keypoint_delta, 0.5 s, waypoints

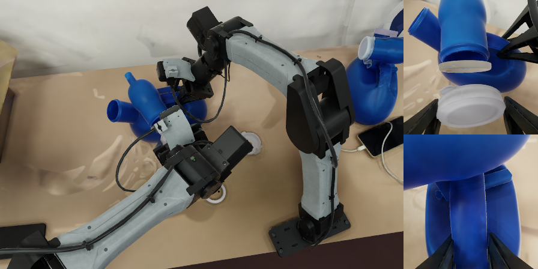R -42 684 422, -59 78 -18, -28 1 96, 32. L -44 634 285, -37 60 71, 84 -11 53, 62. Camera 803, 2 91 42, 100 -3 0

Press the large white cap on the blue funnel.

R501495500486497529505497467 L500500500466505478535496521
